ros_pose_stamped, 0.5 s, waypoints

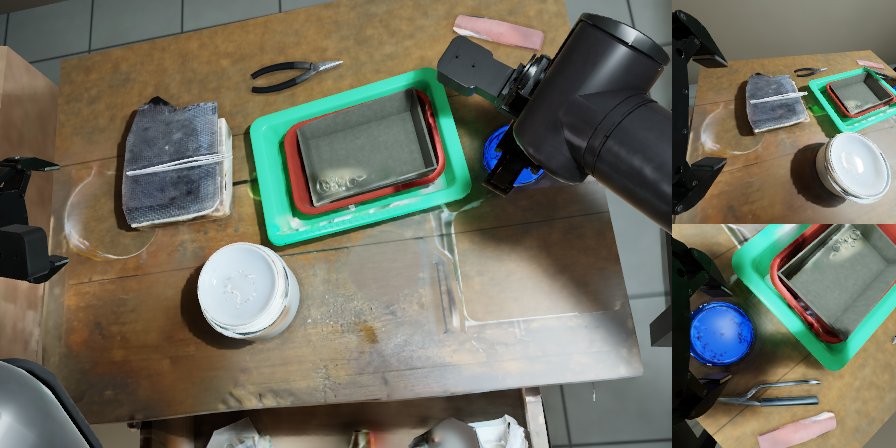R 475 -273 6, 16 21 -96, 79 -62 0, 96. L 436 272 138, 44 -32 -84, -84 19 -51, 107. Camera 119 -219 848, 33 20 -92, -7 -97 -23
right_pose: {position: {x: 0.4752, y: -0.2726, z: 0.0056}, orientation: {x: -0.891, y: -0.434, z: -0.121, w: 0.059}}
right_gripper: {position: 0.0958}
left_pose: {position: {x: 0.4355, y: 0.2720, z: 0.1377}, orientation: {x: -0.578, y: 0.766, z: -0.270, w: 0.085}}
left_gripper: {position: 0.1074}

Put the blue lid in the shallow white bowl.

right_pose: {position: {x: 0.4752, y: -0.2719, z: 0.0043}, orientation: {x: -0.891, y: -0.435, z: -0.119, w: 0.057}}
right_gripper: {position: 0.0399}
left_pose: {position: {x: 0.4354, y: 0.2720, z: 0.1374}, orientation: {x: -0.578, y: 0.766, z: -0.270, w: 0.085}}
